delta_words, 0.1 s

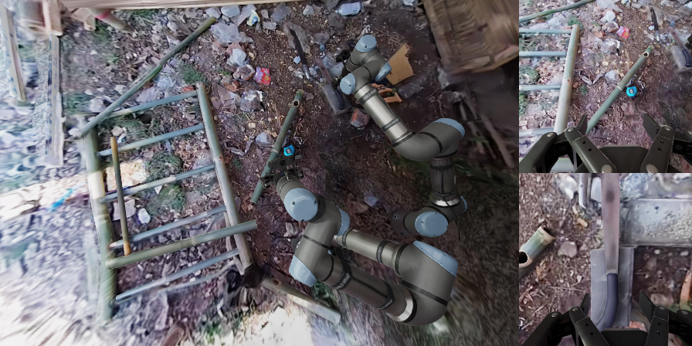R 465 1103 728, 0 100 0, 92 0 39, 78. L 71 803 167, -11 88 47, 96 -3 27, 87. Camera 1256, 0 98 20, 100 0 0

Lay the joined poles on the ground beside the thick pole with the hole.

R right 0 tipaway 0 close 1 L left 114 up 29 away 19 tipaway 1 cw 1
